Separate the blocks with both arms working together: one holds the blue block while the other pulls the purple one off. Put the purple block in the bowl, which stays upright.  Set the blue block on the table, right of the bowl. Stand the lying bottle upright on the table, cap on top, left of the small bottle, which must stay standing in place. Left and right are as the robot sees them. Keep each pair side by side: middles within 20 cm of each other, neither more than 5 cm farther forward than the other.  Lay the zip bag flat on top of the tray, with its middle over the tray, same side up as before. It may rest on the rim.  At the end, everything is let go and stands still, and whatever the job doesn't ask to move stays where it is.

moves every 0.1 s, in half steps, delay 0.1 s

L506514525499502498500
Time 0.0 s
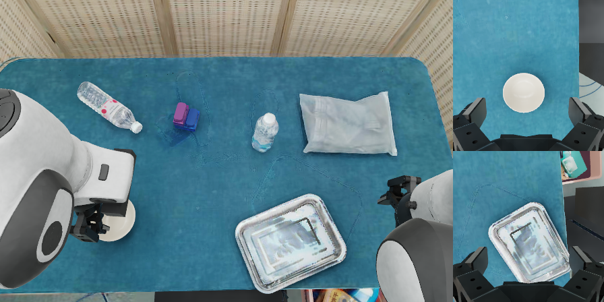C569 R572648268499600500487499401085e560563151 L448647279501600498493498400085e436562163

L511530551501504496500
L518544574500506492500
L518544566496506493500
L523550575493506492500
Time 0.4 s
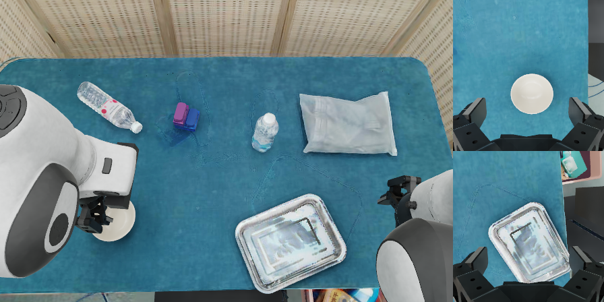C569 R572648268499600500487499401085e560563151 L449650286502600501492501400085e437560169

L525550582495506489500
L528552592494508487500
L521544577495506489500
L522546579495506489500
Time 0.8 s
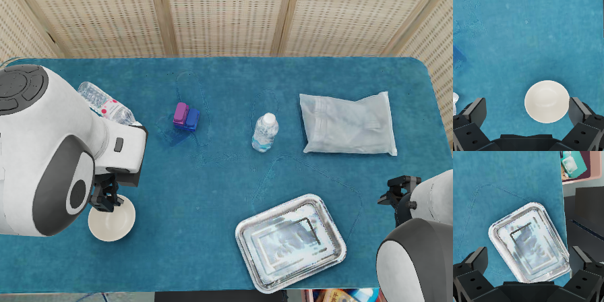C569 R572648268499600500487499401085e560563151 L451656296505600500489500401085e437556182

L524548585495506489500
L526552592497508489500
L521544577497506490500
L522548581497506490500
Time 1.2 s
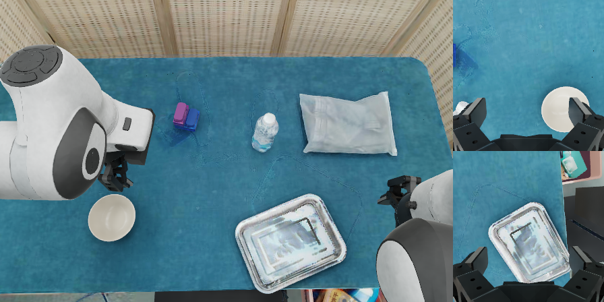C569 R572648268499600500487499401085e560563151 L453661305508600499487500401085e438555194

L524550585497506490500
L524552593497508490500
L519546578497506490500
L520550582495506491500
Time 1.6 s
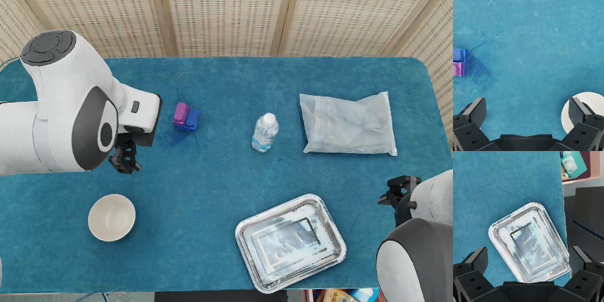C569 R572648268499600500487499401085e560563151 L456667316512599498484500401085e440555208

L522554585497506490500
L525556595497508490500
L520550580498506492500
L520554582498506492500
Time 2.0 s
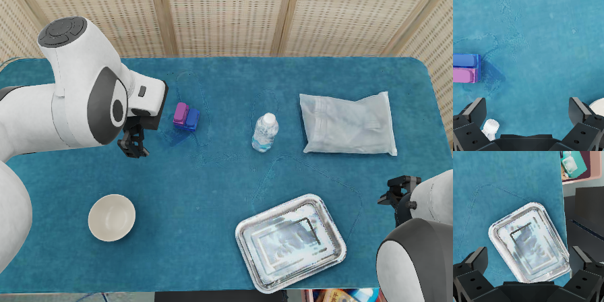C569 R572648268499600500487499401085e560563151 L459672326515599497482500402085e441558221

L522556585497506490500
L524560593499506490500
L520552580500506492500
L518558580500506492500
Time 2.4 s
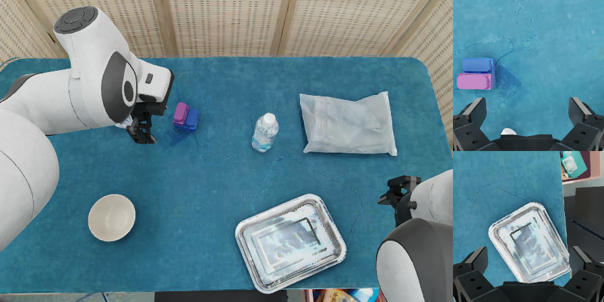C569 R572648268499600500487499401085e560563151 L461678336518598496479500402085e443562232

L519562584497506490500
L520564588499506490500
L517556576497506490500
L515556569497506490500
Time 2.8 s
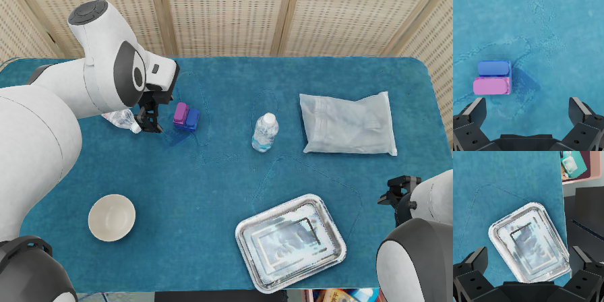C569 R572648268499600500487499401085e560563151 L463684344521598495477500403085e444567241

L514550559497506490500
L513544550497506490500
L513538544497504490500
L513532536496504493500
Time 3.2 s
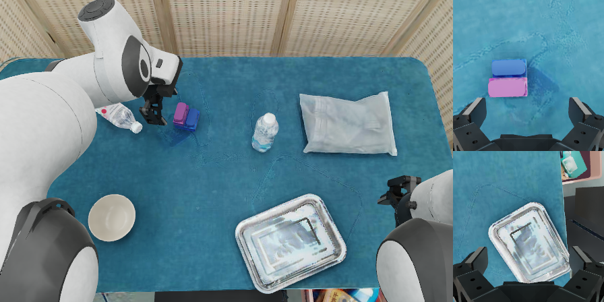C569 R572648268499600500487499401085e560563151 L464691352523597495475501403085e445573250

L513528529496504493500
L512524526496504493500
L511522522496504493500
L510522520496504493500
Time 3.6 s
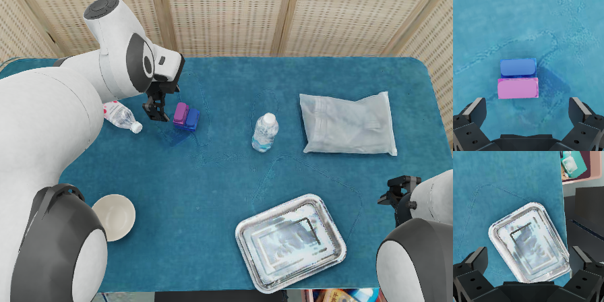C569 R572648268499600500487499401085e560563151 L465693356523597495475501403085e445577254

L510522520495504491500
L509520516495502491500
L508516512496502493500
L506512506496502493500
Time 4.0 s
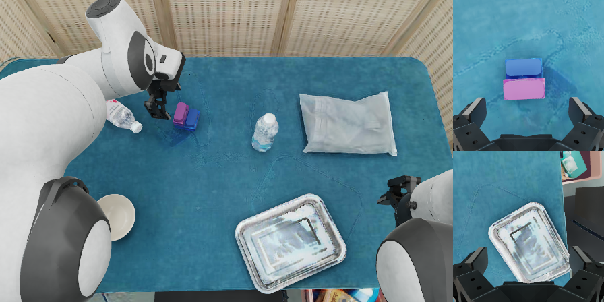C569 R572648268499600500487499401085e560563151 L466695358524597495474501403085e445578256

L507510504496502495500
L507508502496502495500
L507508502496502495500
L507508502496502495500
L507508502496502495500
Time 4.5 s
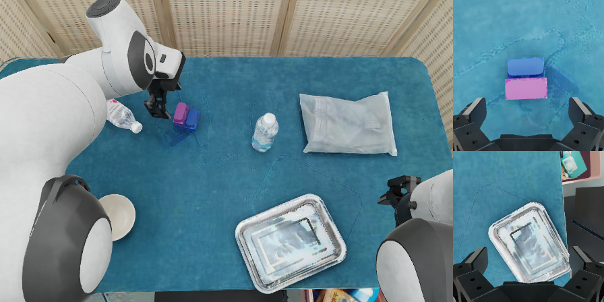C569 R572648268499600500487499401085e560563151 L466695358524597495474501403085e445579256

L505508503496502495500
L503508503
L501506502
hold
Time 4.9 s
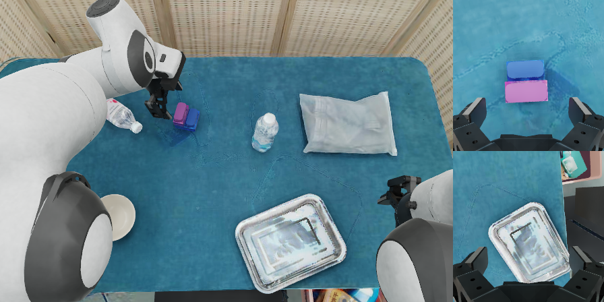C569 R572648268499600500487499401085e560563151 L466696359526596493474500404085e444580257

hold
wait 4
L504524499500496500500
L506544500500492500500
L506552500500492500500
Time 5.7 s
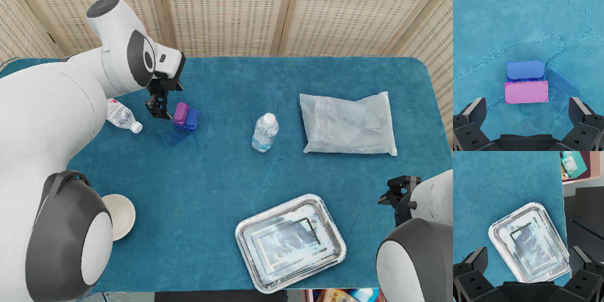C569 R572648268499600500487499401085e560563151 L467697358527596492474500404085e444581258

L507556504502492501500
L508550506503494503500
L506542506505494503500
L507532508505494503500
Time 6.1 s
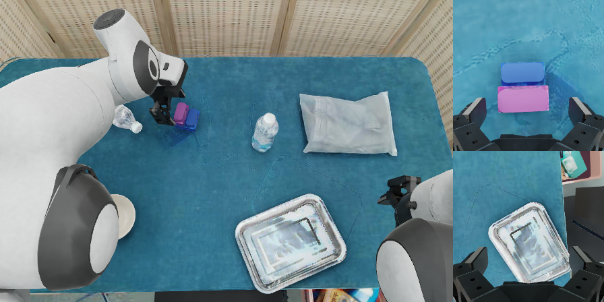C569 R572648268499600500487499401085e560563151 L468706357528596491475498403085e445584261

L505526509505494503500
L504522507505496503500
L504522507505496503500
L505522509505496503500
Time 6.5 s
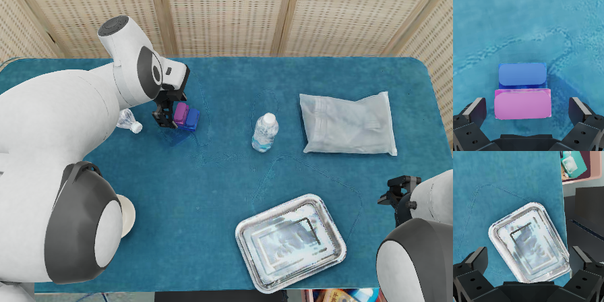C569 R572648268499600500487499401085e560563151 L468709357528596491476498403085e445585262

L503522510505496503500
L503516510505496503500
L501510510505496503500
L501506510505496503500
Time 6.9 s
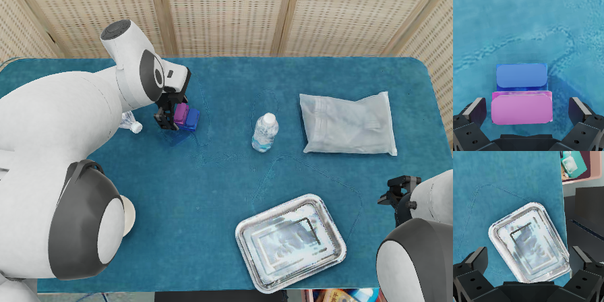C569 R572648268499600500487499401085e560563151 L469711357528596491476498403085e445586263

L501504510505496503500
L501502510505496503500
L501504510505496503500
L500504506505496503500
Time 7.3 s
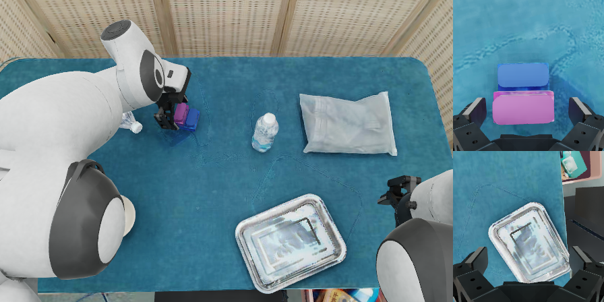C569 R572648268499600500487499401085e560563151 L469711357528596492476498403085e445587263

L500504506
L501502504
L501502504
hold
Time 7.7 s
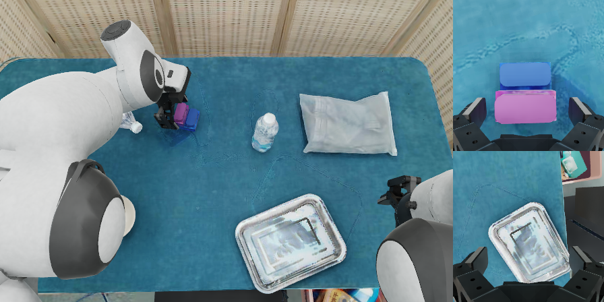C569 R572648268499600500487499401085e560563151 L469711358528596492477499403085e445587263

hold
hold
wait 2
L501502498
L501502496
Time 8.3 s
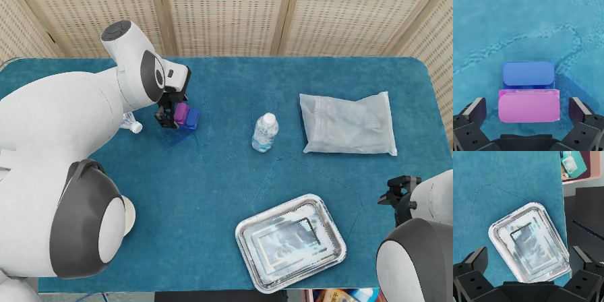C569 R572648268499600500487499401085e560563151 L469711359528596494477500403085e445587263

L500502494
L498502494
L498500494
L498500494
L498500494499500502460
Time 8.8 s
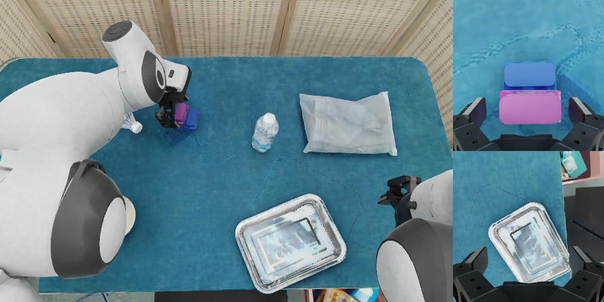C569 R572648268499600500487499401085e560563151 L469711359527596494478500403085e445587263

L498500494499500502460
L498500494499500502460
L498500494499500502460
L498500494499500502460
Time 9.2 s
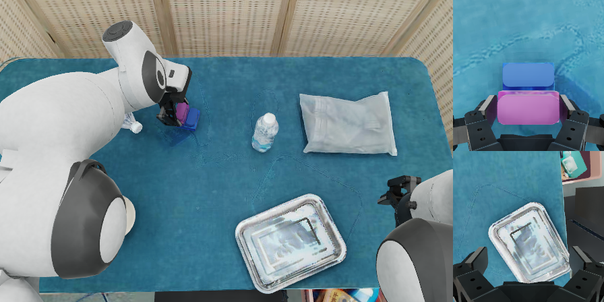C569 R572648268499600500487499401085e560563151 L469711359527596494478500403058e446587263

L496500493499500502460
L496500493499500502460
L496500493501500502460
L496500493
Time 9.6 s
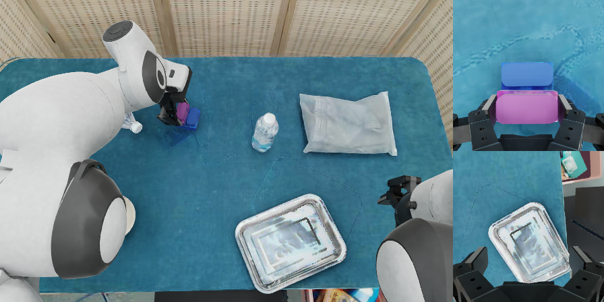C569 R572648268499600500487499401085e560563151 L469711359527596494478500402058e446587263

L496500493
L496500493
L496500493
R474514504502498506500 L496472493
R448530509501498510500 L496444493
R422544513503496516500 L496416495
R430544509500496513500 L494418494
R425550508500498513500 L491426463496500501490
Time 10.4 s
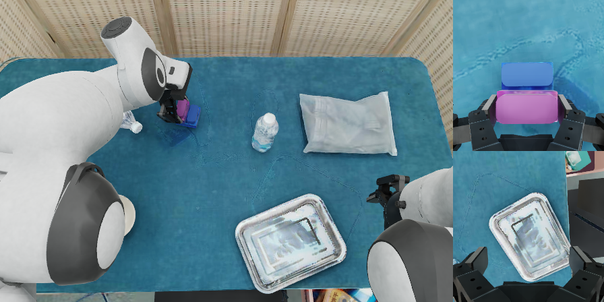C569 R565651270493600501489501401085e561562152 L470705360528596496479502402058e446584260

R420550512498500515500 L486442433494498502490
R410554513499500517500 L483452409492496502490
R428546509500500515500 L483462417494496502490
R426548510500500515500 L485466415496494501490
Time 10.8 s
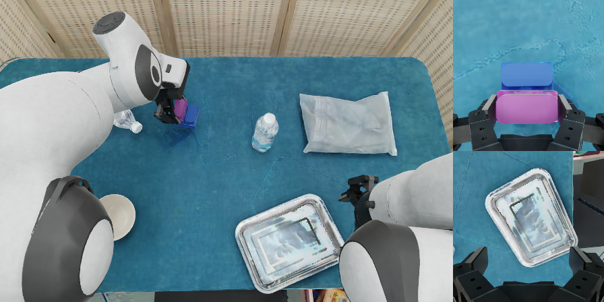C569 R554656271486599502491500400085e563561155 L469699352527596495480500402058e445577254

R422548511498500515500 L486470412500492500490
R412552512499500517500 L488472403500492500490
R428544509498498513500 L490474419500494500490
R426546510498498513500 L494476418501492498490
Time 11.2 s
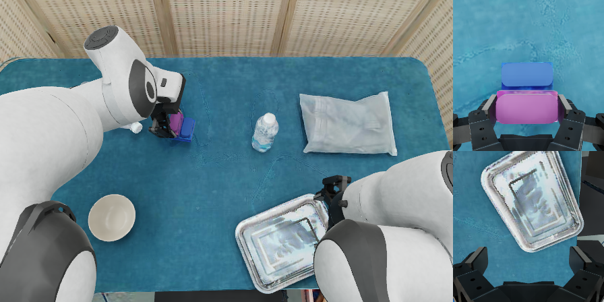C569 R544661273480598502492501400085e565559159 L467698342526596495483499402058e444571248

R422548511498498515500 L493478416501492498490
R414552512499498517500 L493480408501490498490
R430546509500496513500 L496482424501492498490
R430550509500496513500 L497482421501492498490
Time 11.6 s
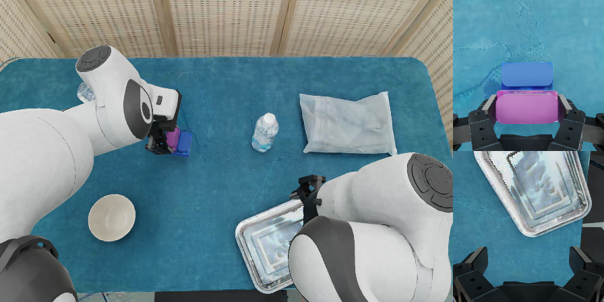C569 R533666275473596502492500400085e566557166 L466697331526596495486499401058e444566240

R426552510500494515500 L498484419503492497490
R416556513501494516500 L498486411503492497490
R432548510500494513500 L498486425503494497490
R430552511498494513500 L498486423503496497490
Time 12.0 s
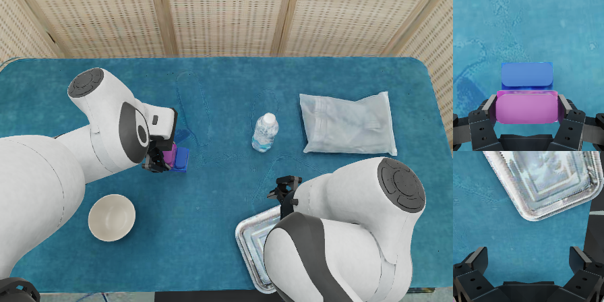C569 R523672276466594503493501400085e566556173 L464698320527596496491498400058e443562232

R427550514498494515500 L499488421504496499490
R416552519499494517500 L499490415504494499490
R431546519500496513500 L502490430
R429550521500496513500 L501492427503496497490
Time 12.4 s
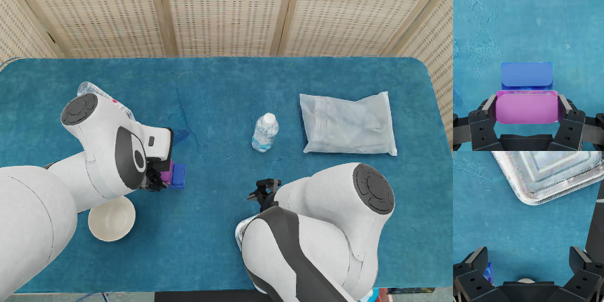C569 R513677277459591502495500400085e564555182 L463699308526596497494498400058e443559225

R425554523500494515500 L500494425503496497490
R415558524501494516500 L500498416503494497490
R431550521500494513500 L501496433505498496490
R430556523499494511500 L501502433505498496490
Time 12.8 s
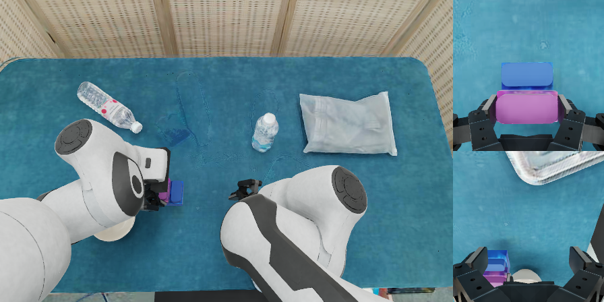C569 R502683278452588501497500400085e560555192 L462700297526596497499498400058e442557218

R426560525500496513500 L501508433505498496490
R420562526502496514500 L501514429505498496490
R432558523502496512500 L503512441
R439556520501496510500 L504512463
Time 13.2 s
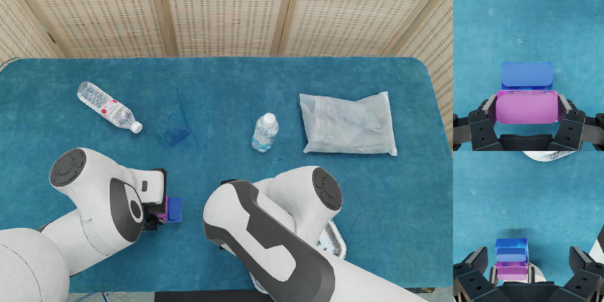C569 R493689280446584500498499400085e554557202 L461703286527596499503498400058e442556213

R448552520500496508500 L507508488506504498490
R453546518502496508500 L509506502506504498490
R459542517502496506500 L511506507504504499490
R465538515502498506500 L511508509503506497490
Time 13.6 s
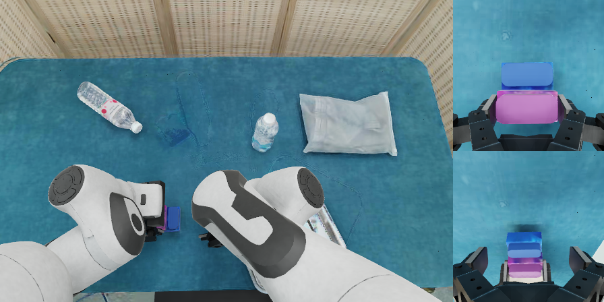C569 R486695281442582499500499400085e549559209 L460706282527596500504499400058e442556212

R469532514 L511510509501506498490
R472528511501498504500 L511512509501506498490
R474526510 L509514510
R473526508501498504500 L512514511
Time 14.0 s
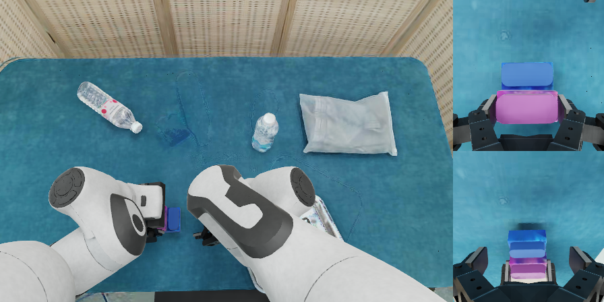C569 R482698282440580499501499400085e547561214 L460706282527596500504499400058e442556212

R475526508 L512512511
R479524506501498504500 L512510513501506498490
R483520505 L513506515501506498490
R487516506 L513504515501506498490
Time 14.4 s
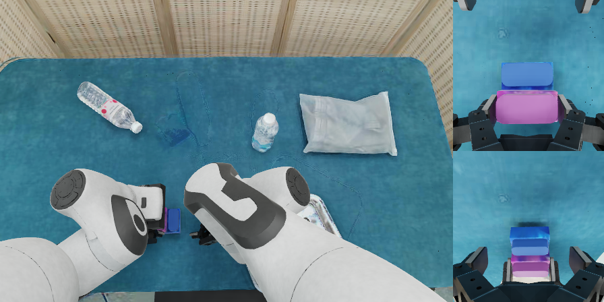C569 R480699283439580499501499400085e546562216 L460708281527596500504499400058e443556214

R489512505 L513504517503504497490
R490510503 L513502517503504497490
R490510503 L513502515501506498490
R490510503 L513502515501506498490
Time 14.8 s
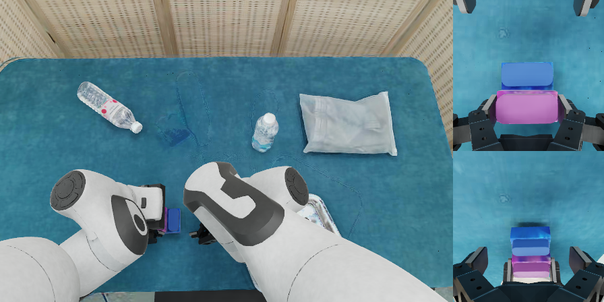C569 R480700283439579499501499400085e545562216 L460708281527596501504499400058e443556214

R490510503 L513502515501506498490
R490510503 L513502515501506498490
R492510502 L513502515501506498490
R492510500 L513502515501506498490
R494510500 L511502515
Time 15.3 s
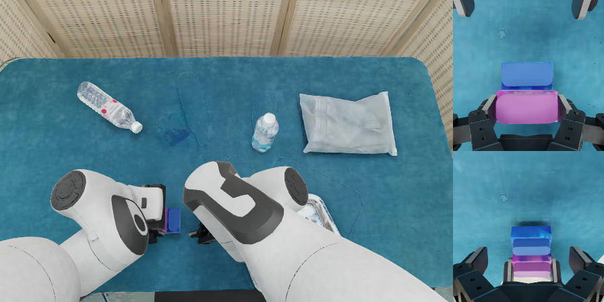C569 R480700283439579499501499400085e545563217 L460708282527596500503500400058e443556214

R496506501 L508502512
R496504501 L505504509
R496502501 L501502504
R496502501
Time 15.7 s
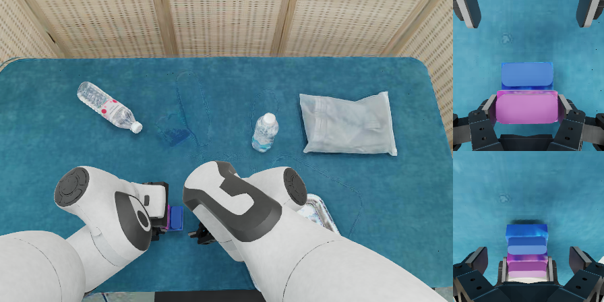C569 R479701283439579498502499400085e545563217 L461708283527596501502500400058e443557216

R498504501
R498504501
R498504501
R498504501
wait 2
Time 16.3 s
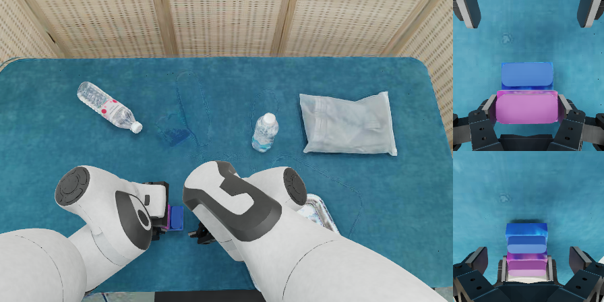C569 R479701283439579499502499400085e544563218 L462708283527596500502500400058e443557216

hold
hold
hold
hold
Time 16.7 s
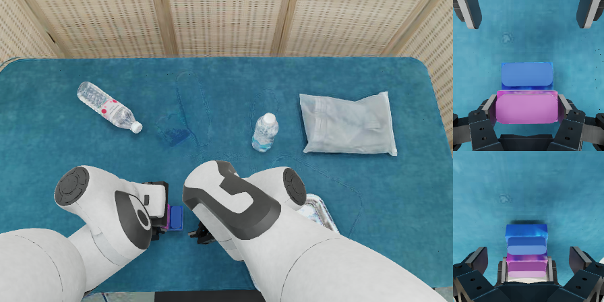C569 R479701283439579498502499400085e544564218 L461708283527596501502500400058e443557216

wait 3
R484518503
R472532504
R468540505
R468546505
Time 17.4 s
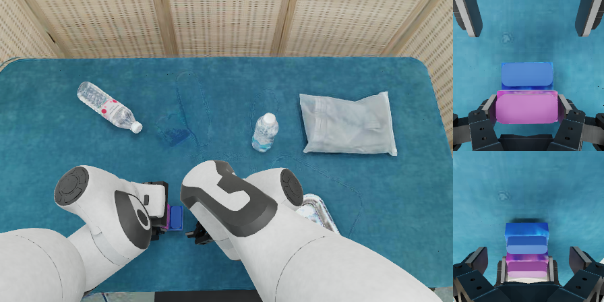C569 R477703283438578499502499400085e543564219 L461708283528596500502500400058e443557216

R473544506
R477536507
R481530508
R486524508
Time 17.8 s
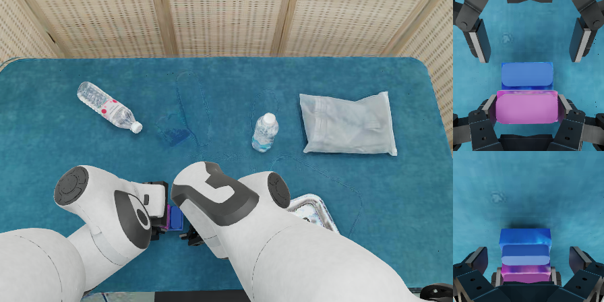C569 R473709283438579498502499400085e539568224 L461708283528596500502500400058e443557216

R488520508
R488518508
R487516506
R489514505
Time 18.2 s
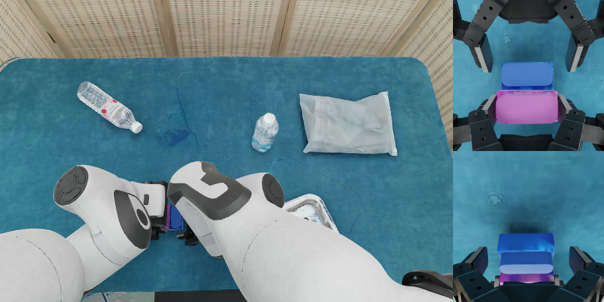C569 R471711283438579498502499400085e537570226 L461708283528596500502500400058e443557216

R493510504
R497506505
R499504504
R502502506
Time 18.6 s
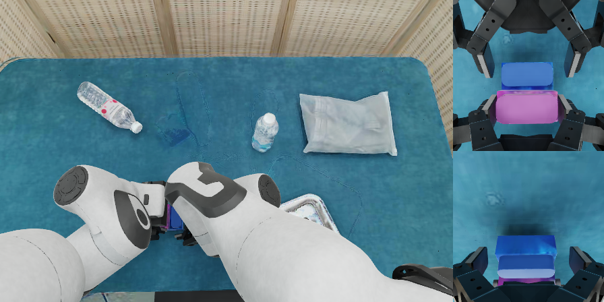C569 R469713283438579498502499400085e536571227 L461708283528596500502500400058e443557216

R501500504
R501500504
R501500504
R501500504
R501500504
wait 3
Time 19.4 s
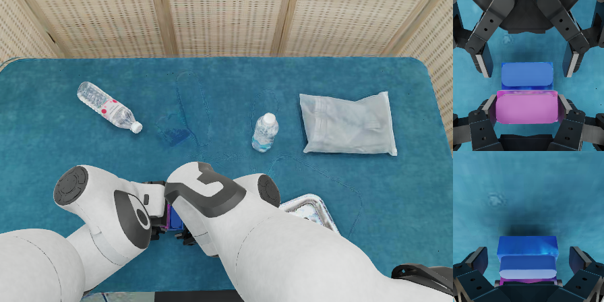C569 R469713284439579498502499400085e536571227 L461708283528596500502500400058e443557216

hold
hold
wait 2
R500500500500500500460
R501500502500500500460
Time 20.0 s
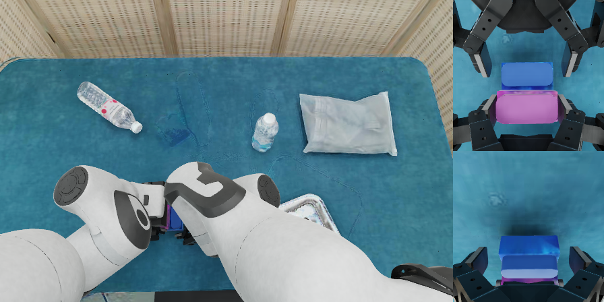C569 R470713284439579499502500400082e536571227 L461708283528596500502500400058e443557216

R501500502500500500460
R500500500500500500460
R500500500500500500460
R501500502500500500460
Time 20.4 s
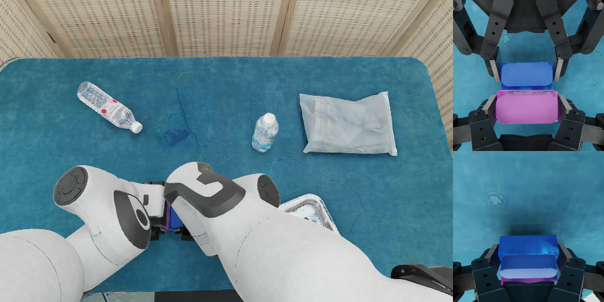C569 R469713284439579499502500400057e536571227 L461708283528596500502500400058e443557216

R501500502500500500460
R501500502500500500460
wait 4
L502494499
L502488499
L502478499
L502470499
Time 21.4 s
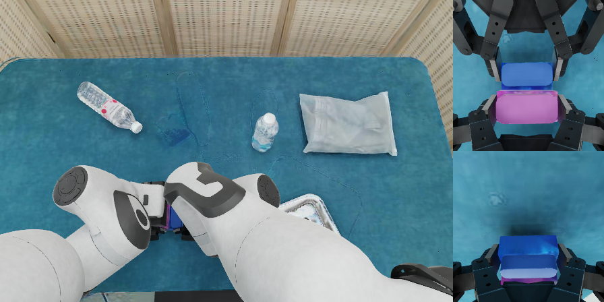C569 R469713284439579499502500400057e536571227 L461708283528596501502500400058e443556214

L501456498
L501446498
L489438497
L478432496
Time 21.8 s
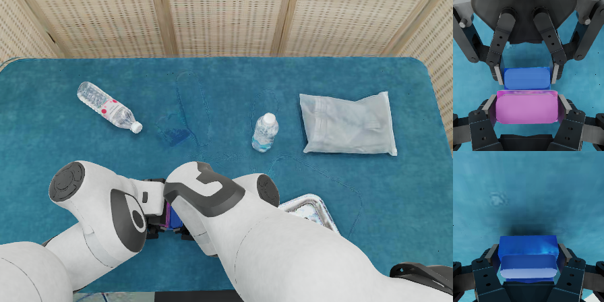C569 R469713284439579499502500400057e536571228 L462701284528596500500500400058e442555208

R502502499 L450440494
R502504499 L425450493
R502508499 L414462493
R502508499 L403482492
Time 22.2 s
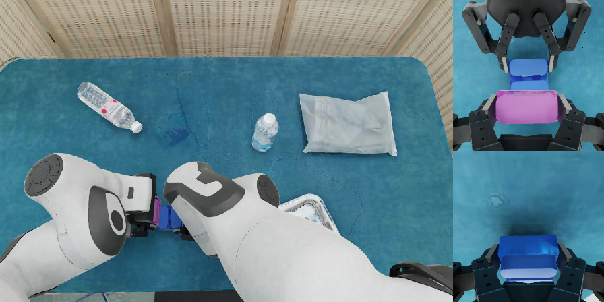C569 R469714284439579499502500400057e536571228 L456694284528596501500501400058e440555199

R500510500 L404496494
R501508502 L408506494
R499506502 L432510496
R499504502 L443516496
